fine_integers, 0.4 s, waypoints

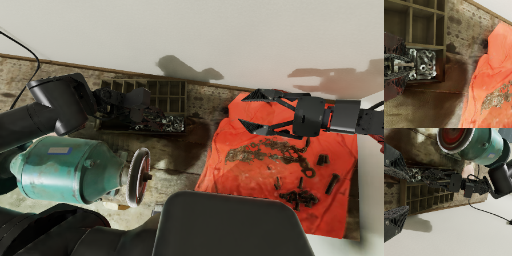R 320 -62 291, 15 84 -52, 96 -1 26, 44. L 313 176 54, 3 -59 -81, -99 -13 5, 17. Camera 169 44 727, 20 3 -98, 15 -99 0
31961,-6158,29128,-15521,-17867,-11430,4434,31276,17593,5445,19819,-17155,5987,1685

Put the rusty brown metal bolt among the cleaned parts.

31970,-6177,29102,-15484,-17865,-11453,4470,31232,17616,6472,19813,-17144,5944,1826
